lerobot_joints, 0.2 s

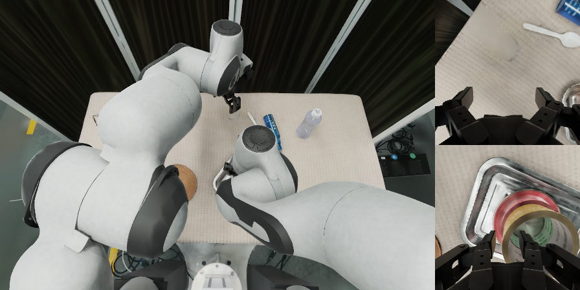R joints 13 2 13 -150 -1 152 -6, 391 -61 96, 0 0 -100, -21 -98 0, 33. L joints -20 36 0 -90 0 126 -17, 658 13 132, 0 0 -100, -74 -67 0, 85. Camera 187 15 865, 38 2 -92, 5 -100 0
{"right_j1.pos": 12.6, "right_j2.pos": 2.1, "right_j3.pos": 13.3, "right_j4.pos": -150.2, "right_j5.pos": -1.3, "right_j6.pos": 152.5, "right_j7.pos": -6.4, "right_grip.pos": 39, "left_j1.pos": -19.8, "left_j2.pos": 36.1, "left_j3.pos": 0.3, "left_j4.pos": -89.6, "left_j5.pos": -0.5, "left_j6.pos": 125.7, "left_j7.pos": -16.6, "left_grip.pos": 100}

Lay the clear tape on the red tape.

{"right_j1.pos": 12.6, "right_j2.pos": -3.1, "right_j3.pos": 13.7, "right_j4.pos": -149.7, "right_j5.pos": 1.4, "right_j6.pos": 146.6, "right_j7.pos": -8.2, "right_grip.pos": 87, "left_j1.pos": -19.8, "left_j2.pos": 36.1, "left_j3.pos": 0.3, "left_j4.pos": -89.6, "left_j5.pos": -0.5, "left_j6.pos": 125.7, "left_j7.pos": -16.6, "left_grip.pos": 100}
